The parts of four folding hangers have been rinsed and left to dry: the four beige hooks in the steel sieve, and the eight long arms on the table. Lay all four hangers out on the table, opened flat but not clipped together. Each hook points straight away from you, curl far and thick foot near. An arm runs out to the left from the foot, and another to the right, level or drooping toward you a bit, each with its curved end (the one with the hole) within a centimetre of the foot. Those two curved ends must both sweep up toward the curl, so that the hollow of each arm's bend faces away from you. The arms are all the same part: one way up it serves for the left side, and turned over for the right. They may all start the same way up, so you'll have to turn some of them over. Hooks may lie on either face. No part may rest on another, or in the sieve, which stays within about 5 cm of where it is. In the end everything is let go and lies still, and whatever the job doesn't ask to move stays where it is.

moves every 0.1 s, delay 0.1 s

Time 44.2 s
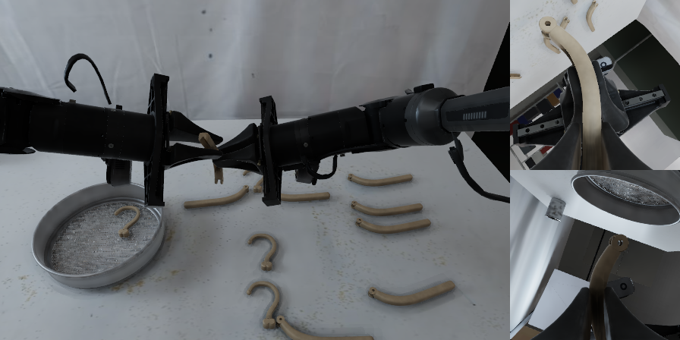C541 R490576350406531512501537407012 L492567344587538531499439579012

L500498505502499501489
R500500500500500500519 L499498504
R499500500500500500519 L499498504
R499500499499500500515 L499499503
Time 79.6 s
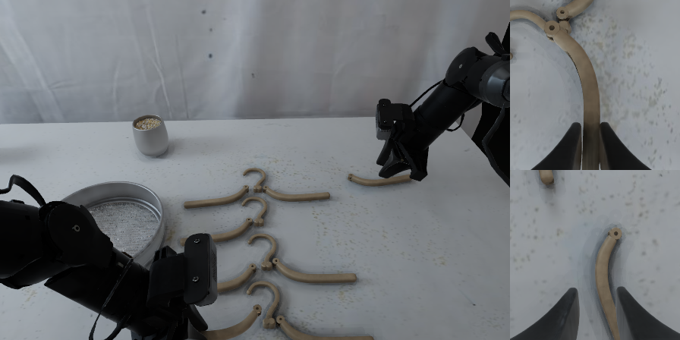C541 R565607381467593516510486599028 L487609301547588505510501401011

R502505502 L496504496
R503505502 L497503497
R502503501 L498501499
R502502500
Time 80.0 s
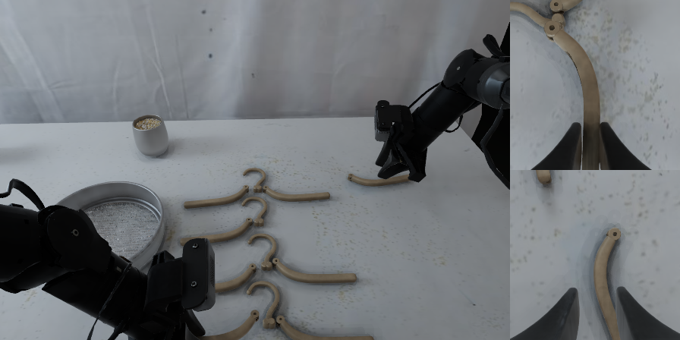C541 R565608381468593517511486598028 L486610300546589504510500401011

hold
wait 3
R500503502 L500503501500499500490
R500506503500499501500 L500506502499498499490
R496513507 L500511502498497499490
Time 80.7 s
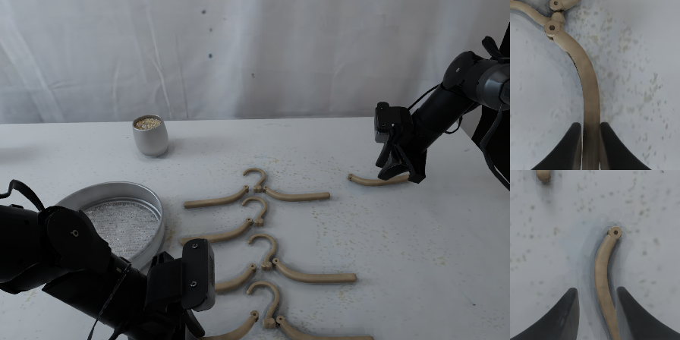C541 R566609381468593516510486599028 L486610300546589504511498401011

R493517510501499501500 L501515503498498498490
R490520510 L501515502
R488521508 L502514501
R489515506 L505508501
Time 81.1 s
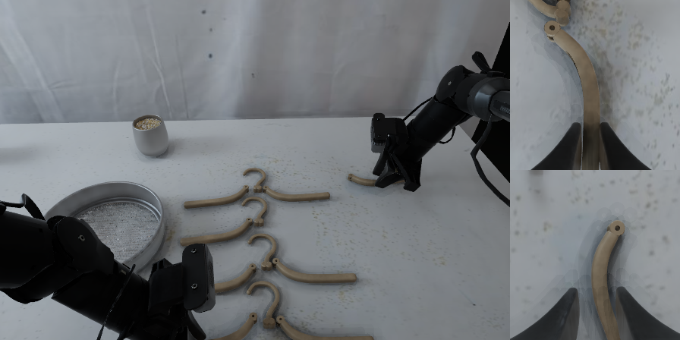C541 R565616383468593516510487599028 L486615301547588504515496401011

R490509503 L508504501502501499490
R492504502 L507502500
R494502501 L505501500
R495501500499500502471 L503502499
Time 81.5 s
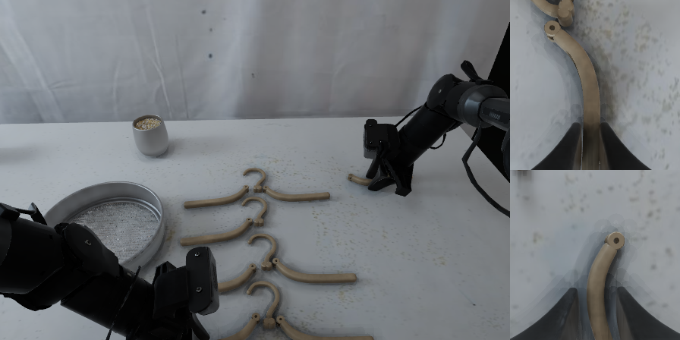C541 R563619384468593517510485598028 L487617302548588505517497401011

R495501500500500502471 L502503498500503501490
R495500501500500502484 L501503498500503501518
R495499501500500501488 L501501498500503501518
R495494500500500501489 L502500499501502500514
